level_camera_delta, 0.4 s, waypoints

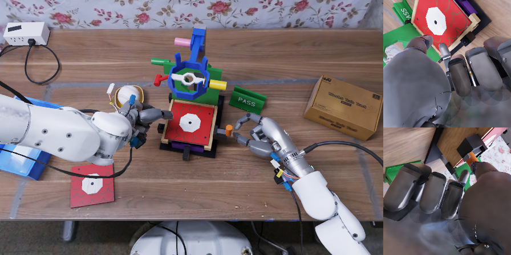R 115 733 369, -86 44 26, -32 -7 -95, 7, tips -41 -152 230, -40 -167 230, -19 -143 134, -1 -140 129, 18 -149 122. L -69 700 394, 77 62 11, -61 69 39, 14, tips -55 153 223, -54 174 223, -29 149 127, -8 150 123, 8 157 114. Camera 863, -1 89 46, 100 1 0

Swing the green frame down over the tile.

R500500500500500500502t500500500 L465487556519538531502t500501500i500499500
